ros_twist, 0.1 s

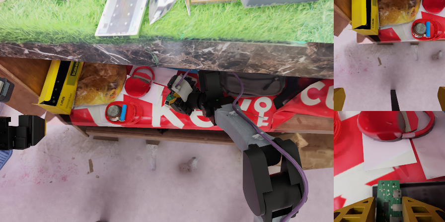R 487 -18 41, 31 70 -65, 91 -41 -1, 23. L 276 320 306, 45 -2 -89, 0 -100 3, 93. Camera 155 -20 760, 37 3 -93, 8 -100 0

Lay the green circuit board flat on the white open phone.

right_twist: {linear: {x: 0.009, y: -0.009, z: -0.027}, angular: {x: 0.00, y: 0.03, z: -0.06}}
right_gripper: {position: 0.016}
left_twist: {linear: {x: 0.000, y: 0.000, z: 0.000}, angular: {x: 0.00, y: 0.00, z: 0.00}}
left_gripper: {position: 0.093}
